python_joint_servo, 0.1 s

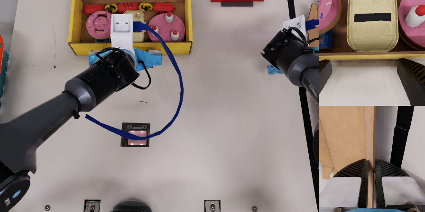R joints 3 117 -73 -54 55 35, 411 -420 174, 18 -65 -74, 1 75 -66, 8. L joints -38 118 -82 32 38 -59, 442 56 173, 53 2 -85, 0 -100 -2, 95. Camera 122 -29 834, 27 1 -96, 0 -100 -1
right.servo_j([0.059, 2.046, -1.267, -0.942, 0.953, 0.612])
right.gripper.move(0.008)
left.servo_j([-0.655, 2.068, -1.440, 0.559, 0.660, -1.022])
left.gripper.move(0.095)

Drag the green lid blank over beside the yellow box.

right.servo_j([0.051, 2.046, -1.269, -0.927, 0.925, 0.602])
right.gripper.move(0.000)
left.servo_j([-0.648, 2.070, -1.453, 0.555, 0.654, -1.024])
left.gripper.move(0.096)
